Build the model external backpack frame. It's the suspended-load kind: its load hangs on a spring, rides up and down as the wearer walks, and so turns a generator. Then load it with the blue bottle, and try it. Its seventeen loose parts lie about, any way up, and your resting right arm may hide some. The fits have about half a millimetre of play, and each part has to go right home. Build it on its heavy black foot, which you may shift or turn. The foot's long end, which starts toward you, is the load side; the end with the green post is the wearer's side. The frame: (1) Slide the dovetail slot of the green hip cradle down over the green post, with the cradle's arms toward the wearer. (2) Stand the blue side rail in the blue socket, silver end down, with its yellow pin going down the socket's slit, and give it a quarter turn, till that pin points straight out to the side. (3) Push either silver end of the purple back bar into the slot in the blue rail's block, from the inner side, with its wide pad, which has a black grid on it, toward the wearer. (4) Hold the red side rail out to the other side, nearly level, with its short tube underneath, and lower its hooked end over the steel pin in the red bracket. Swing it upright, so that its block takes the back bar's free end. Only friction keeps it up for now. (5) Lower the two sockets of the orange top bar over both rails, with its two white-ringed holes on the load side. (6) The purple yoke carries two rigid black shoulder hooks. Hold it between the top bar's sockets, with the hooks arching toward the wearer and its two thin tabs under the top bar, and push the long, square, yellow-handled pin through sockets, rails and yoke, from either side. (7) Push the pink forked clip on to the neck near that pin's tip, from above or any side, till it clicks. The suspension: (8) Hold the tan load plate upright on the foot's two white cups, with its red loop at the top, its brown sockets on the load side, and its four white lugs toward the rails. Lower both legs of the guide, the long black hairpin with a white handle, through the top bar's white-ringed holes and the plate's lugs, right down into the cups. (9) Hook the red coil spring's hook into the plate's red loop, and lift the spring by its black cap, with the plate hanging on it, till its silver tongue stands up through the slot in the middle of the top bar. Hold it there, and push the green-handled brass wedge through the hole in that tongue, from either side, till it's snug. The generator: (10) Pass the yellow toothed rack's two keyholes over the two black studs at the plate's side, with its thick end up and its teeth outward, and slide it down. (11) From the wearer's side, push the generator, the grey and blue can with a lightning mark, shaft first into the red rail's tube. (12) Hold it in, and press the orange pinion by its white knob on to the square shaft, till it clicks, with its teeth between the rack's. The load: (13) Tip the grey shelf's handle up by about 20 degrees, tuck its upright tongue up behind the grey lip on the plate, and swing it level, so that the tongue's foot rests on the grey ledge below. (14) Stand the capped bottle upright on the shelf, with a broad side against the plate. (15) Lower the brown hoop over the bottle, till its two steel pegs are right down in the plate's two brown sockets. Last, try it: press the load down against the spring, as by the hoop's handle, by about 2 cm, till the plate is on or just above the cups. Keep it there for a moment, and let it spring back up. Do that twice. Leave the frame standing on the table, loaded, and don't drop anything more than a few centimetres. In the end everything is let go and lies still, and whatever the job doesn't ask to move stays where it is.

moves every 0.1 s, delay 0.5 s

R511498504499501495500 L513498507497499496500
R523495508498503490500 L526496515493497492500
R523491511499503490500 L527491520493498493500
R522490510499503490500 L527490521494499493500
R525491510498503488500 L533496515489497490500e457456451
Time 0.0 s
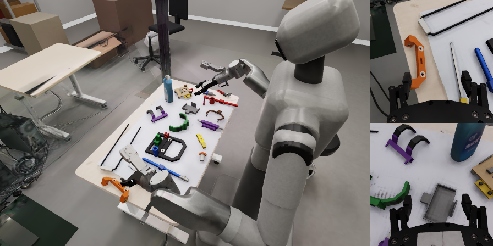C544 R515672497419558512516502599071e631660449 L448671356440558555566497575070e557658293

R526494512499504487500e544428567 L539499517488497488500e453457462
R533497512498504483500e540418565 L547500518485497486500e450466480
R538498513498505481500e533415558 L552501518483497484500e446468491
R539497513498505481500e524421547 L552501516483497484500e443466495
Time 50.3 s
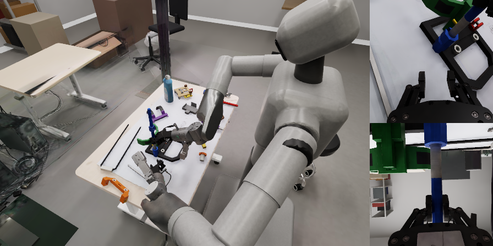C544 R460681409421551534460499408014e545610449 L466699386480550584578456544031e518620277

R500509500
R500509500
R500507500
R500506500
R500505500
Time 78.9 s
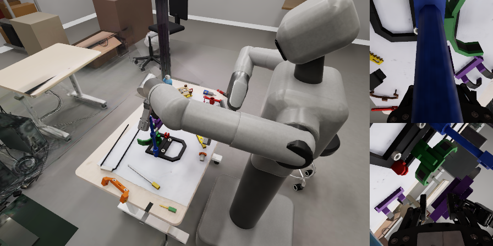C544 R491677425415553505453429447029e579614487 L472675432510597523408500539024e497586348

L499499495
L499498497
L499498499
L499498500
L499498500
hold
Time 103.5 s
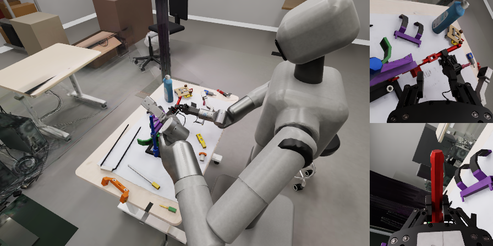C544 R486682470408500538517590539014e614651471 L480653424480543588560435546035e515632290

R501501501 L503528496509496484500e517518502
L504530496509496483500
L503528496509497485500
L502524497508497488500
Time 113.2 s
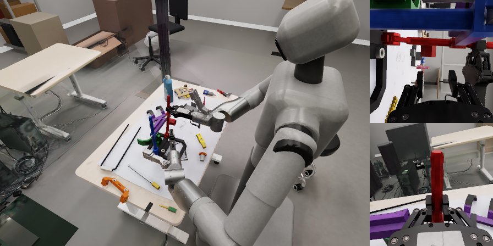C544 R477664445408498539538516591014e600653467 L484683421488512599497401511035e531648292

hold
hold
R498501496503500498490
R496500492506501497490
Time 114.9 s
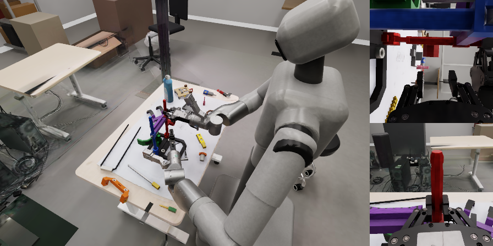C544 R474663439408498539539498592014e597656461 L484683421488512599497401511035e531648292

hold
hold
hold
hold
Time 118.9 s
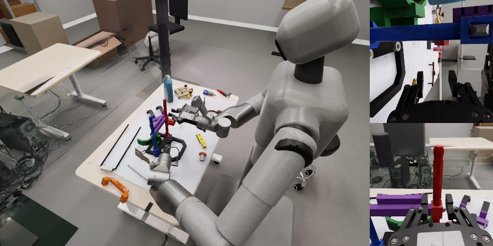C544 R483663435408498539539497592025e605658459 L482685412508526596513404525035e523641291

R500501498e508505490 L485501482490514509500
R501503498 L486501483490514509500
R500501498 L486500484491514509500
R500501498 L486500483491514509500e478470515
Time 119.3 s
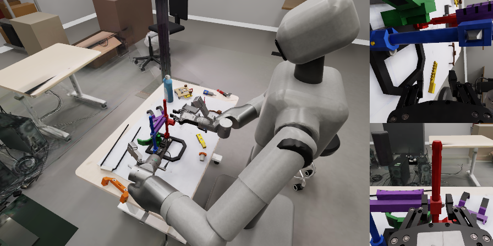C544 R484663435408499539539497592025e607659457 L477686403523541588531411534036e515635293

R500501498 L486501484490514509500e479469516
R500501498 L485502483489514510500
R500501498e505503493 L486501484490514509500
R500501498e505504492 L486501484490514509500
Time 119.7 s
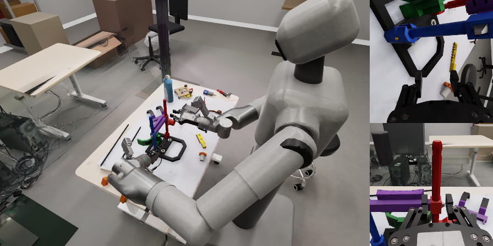C544 R484663435408499539539497592025e609660455 L473688395534557575549421537039e507627298

R500502499 L486502484490514509505
L486502485491514509505
L486503485490515509500e491477522
L487503486490515509500e492477522
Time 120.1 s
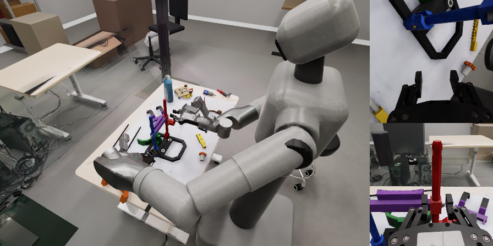C544 R484663434408499539539497592025e609661455 L468689388540571558565433536039e500617304

L486502485490515510500
L487503484490514509500
L488503486490514509500
L488503487490515509500
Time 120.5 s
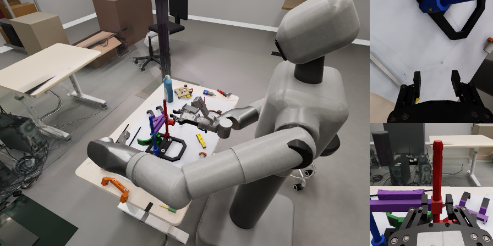C544 R484663434408499539539498592025e610661453 L463691380541582539579447529043e496609312

Re504502495 L489503488490515508500e498484518
Re504502495 L489503488490515508500e498484518
L486503485489515510500
L488503487490515509500
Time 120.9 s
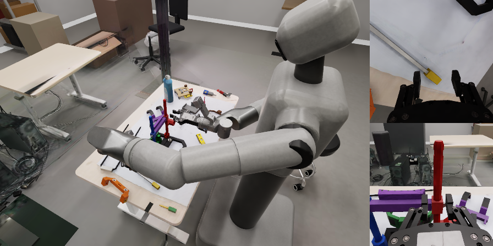C544 R484663434408499539539498592025e610661453 L458693374536592518590461518044e494603319

L490504489491515508500
L490504490491515508500
L491504490490515509500e500490511
L491504491490515509500e501490511
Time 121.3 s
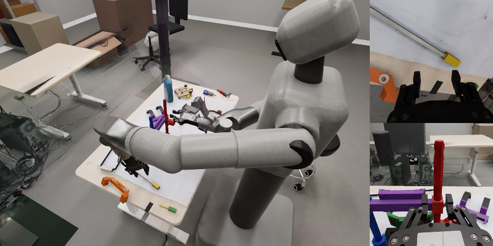C544 R484663434408499539539498592025e611662452 L453694368526596497597474503044e493598325

L491503490490515508500
L491504490490515508500
L491504491490515508500
L492504492490515508500
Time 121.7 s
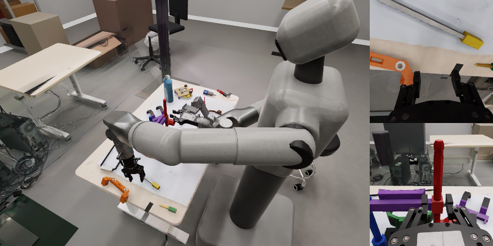C544 R484663434408499539539498592025e611662452 L449696363512597480598485486044e493595329

L492503492491514507500
L494503494492512506500e500506498
L495502495494509505500e499508495
L502505499498504501500
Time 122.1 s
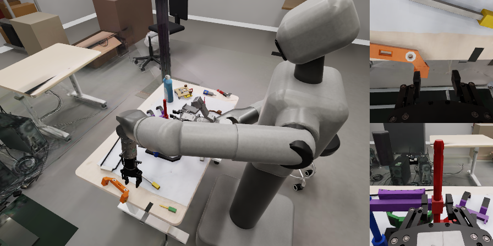C544 R484663434408499539539498592025e611662452 L444698358494594465594494467044e493593332

L499503497497504502500
L496502496496506504500
L497503496495507504500
L497503496495507504500
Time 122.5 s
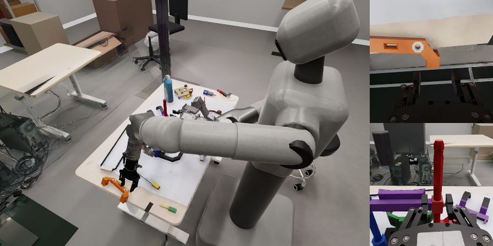C544 R484663434408499539539498592025e611662452 L440699355476587456587498450044e493593334

L498502498497505502500e500507494
Le499507493
L503502500
hold
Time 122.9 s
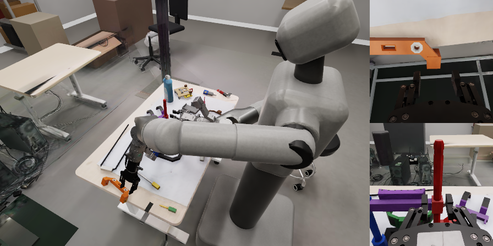C544 R484663434408499539539498592025e611662452 L439700353470583454583499444044e493594333

hold
hold
hold
L496509496
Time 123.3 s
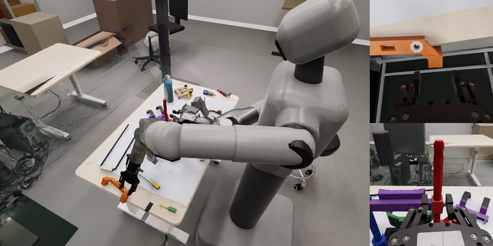C544 R484663434408499539539498592025e611662452 L438700352465581453580499440044e493596332

L493515492
L493517490501499499500
L496511493
L496508494
L496508496e501512495
L496508495e501513495
L500508496
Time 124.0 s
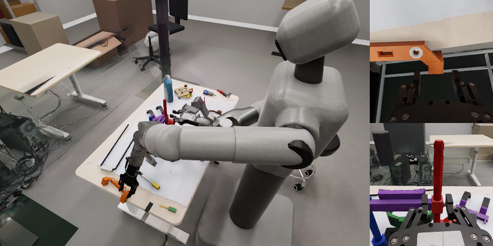C544 R484663434408499539539498592025e611662452 L437704351465581453580499440044e493599332

L498506497
L497506497
L497506497
L498506498
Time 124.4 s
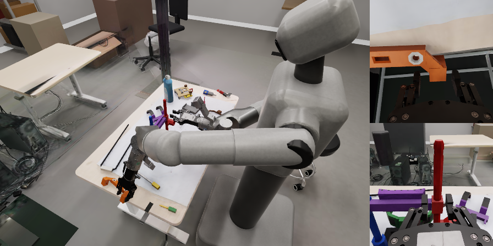C544 R484663434408499539539498592025e611662452 L435707348466581453580499440044e493602331

L498503499500500500460
L499501501500500500460
L500500502500500500468
L500501502500500500479
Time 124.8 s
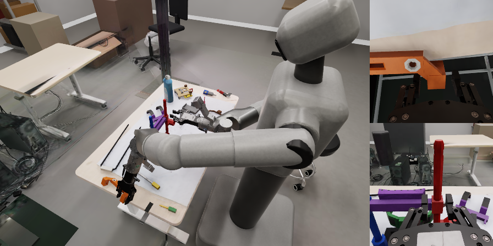C544 R484663434408499539539498592025e611662452 L435710347466582453580499440044e494604330

L500501502500500500479
L501501501500500500479
hold
hold
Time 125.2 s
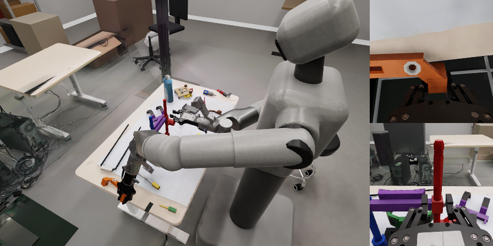C544 R484663434408499539539498592025e611662452 L434711346466582453580499441022e494605330

hold
hold
R502499499494496501500 L501486501
R503498498488492503500 L500471501
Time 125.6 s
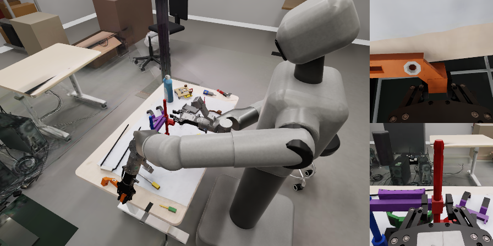C544 R484663434408499539539498592025e611662452 L434711346466582453581499441022e494605330

R504496501488493503500 L497461503501503500490
R504497501490494502500 L498461506501505499490
R503496500491494503500 L500465507500505498490
R503497501491494503500 L500466510501506498490
R504498501491494502500 L502465511501507498490
R504497501491495502500 L502463512501507497490
R502498501495497501500 L500476508501504499490
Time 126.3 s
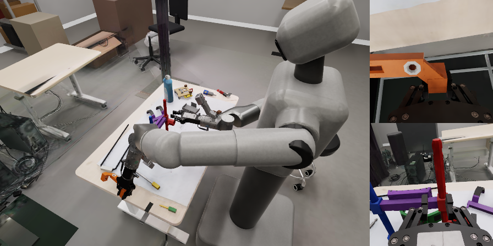C544 R484663433405502530530513595025e615661455 L435701348467582454579498439022e493597327

R502498501495497501500 L500476509502505499490
R503497500492495502500 L504472512501508497490
R504496501491494503500 L503463516502509497490
R502498501495497502500 L501476510501505498490
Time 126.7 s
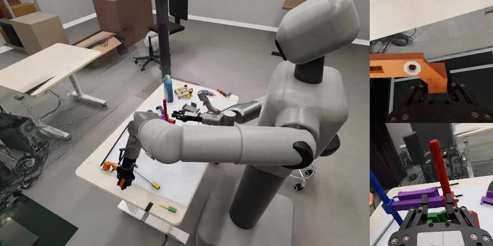C544 R485662432402502521521527594025e618659458 L437688352467584458573495432022e493588324

R502498501495497501500e507499500 L501477510501505498490
R503498499492495502500 L504473514501508496490
R504497501491494502500 L504465519503510496490e508474500
R502499502495497501500 L502477512502506498490e506478503
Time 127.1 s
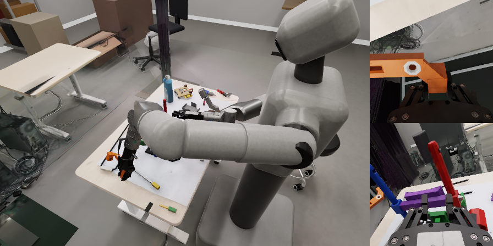C544 R486661432401501514514537592025e621657460 L439677356467586462566493425022e494581321

R502497502495497502500 L501477511500507499490
R503497499492495502500 L506474516501510496490
R503498501492494502500 L505469520502511495490
R503497500490494502500 L505469522502511495490
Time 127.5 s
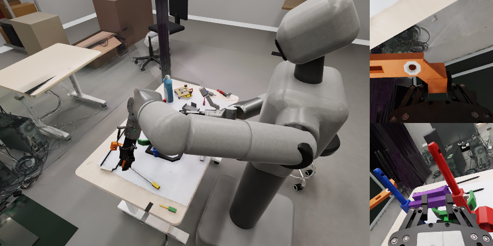C544 R487660431400500507506547588025e624656462 L441668362468589467557491419022e495575320

R504498501489494502500 L506470523502512495490e509480507
R503499502492495502500 L505475520502510496490e509479508
R503499502492494502500 L503475519502511497490
R503498501489493502500 L506475522502513495490
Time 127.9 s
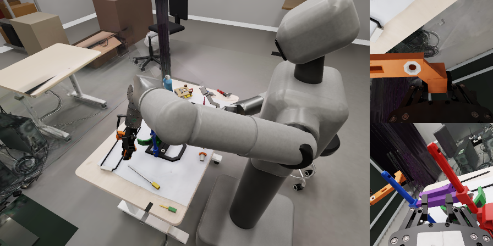C544 R488660431400498500499556583025e626655464 L444658367470591473546489412022e498567321

R503500502493495501500 L504480518502509496490
R503499501492495502500 L504482520502510496490e507487511
R504498500488492503500e505500497 L508481524502514494490e508486515
R502500502493495501500 L508479528502516494490
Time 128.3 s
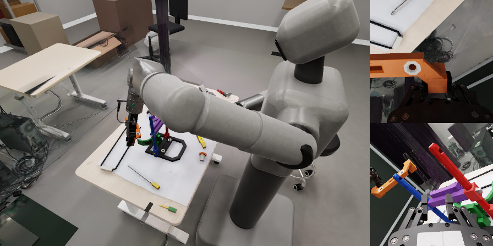C544 R489658430401494492490567573025e627653465 L447648376474594480530488405022e500561323

R500501504 L508483528503516493490
L510490530503516493490
L510494529503516493490e504497523
L511501528502515493490e505498526
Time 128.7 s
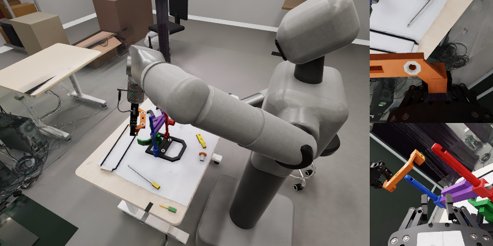C544 R490657429402488483480577561025e629652467 L451642384480597487512489401022e502559326

L505503522501512495490
L505505517501509496490
L504507514501507496490
L504506512502506497490
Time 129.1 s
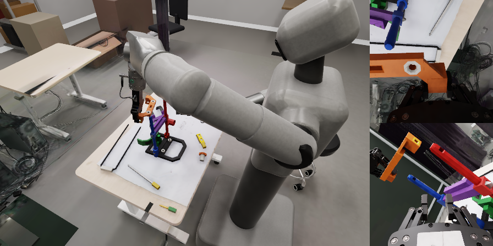C544 R490657430403488481479579558025e630652466 L456636396488599495487493401022e503558332

L503506509501505498490e502501510
L502504508501504498490e503500510
L500503505500503499490
L500503505500503499490
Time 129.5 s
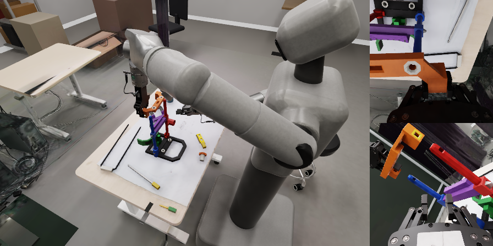C544 R490657430403488481479579558025e630652466 L459638404496600498470496405022e503559340

L501504505500503499490
L501503506501503499490
L501502506
L500501503
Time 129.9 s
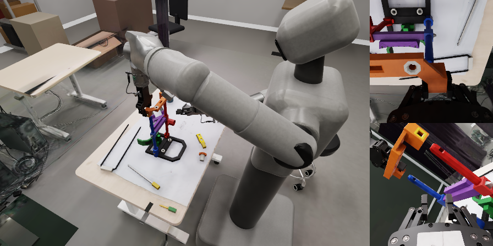C544 R490657430403488481479579558025e630652466 L460640408499600499463499407022e503561344

hold
hold
hold
hold
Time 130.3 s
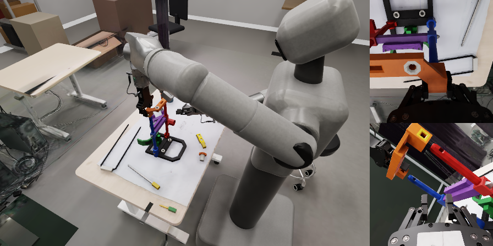C544 R490657430403488481479579558025e630652466 L461642410501600500460500408022e503562345

hold
L500502500
L500504500500499499490
L501504500
L499502499
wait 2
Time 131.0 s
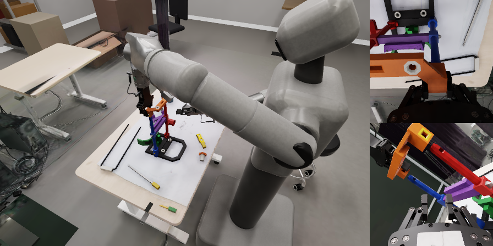C544 R490657430403488481479579558025e630652466 L461642410501600500459500409022e503562346

hold
L499501498
L500501498
hold
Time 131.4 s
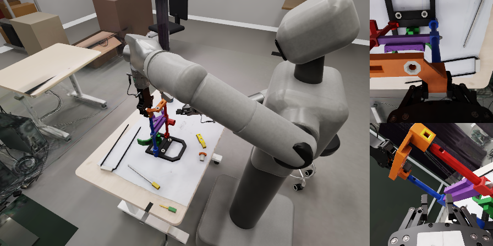C544 R490657430403488481479579558025e630652466 L461643410502600500460501408022e503563346

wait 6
L500502500
L500504500
L500505500
L500506500
L500506500
L501506500
L500504500
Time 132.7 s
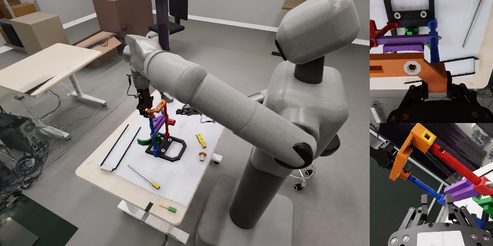C544 R490657430403488481479579558025e630652466 L461644410502600500460501408022e502563346

L500503500
hold
hold
L500504500
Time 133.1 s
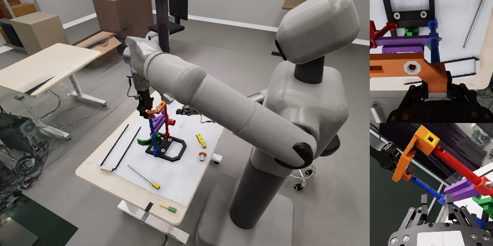C544 R490657430403488481479579558025e630652466 L461645410502600500460501408022e502564346

L500507500
L500509500
L500509500
L500507500
L500506500
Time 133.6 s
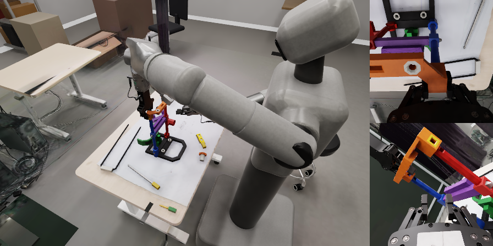C544 R490657430403488481479579558025e630652466 L461646410502600500460501408022e502564346

L500506500
L500505500
L500503500
L500503500
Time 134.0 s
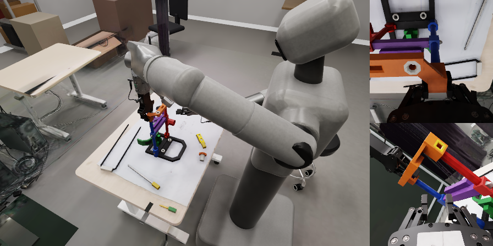C544 R490657430403488481479579558025e630652466 L461649410502600500460501408022e501565346

L500503499
L501503499
L501503500
L501503500
